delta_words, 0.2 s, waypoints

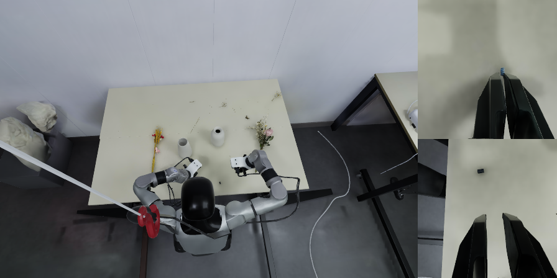R 138 1032 353, -49 87 -7, -13 1 99, 12. L -71 1132 375, 39 84 38, 69 1 -72, 3. Camera 1160, 0 89 46, 100 0 0

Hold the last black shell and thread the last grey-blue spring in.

R right 0 close 1 L right 51 up 6 near 8 cw 8 tipright 1 close 3
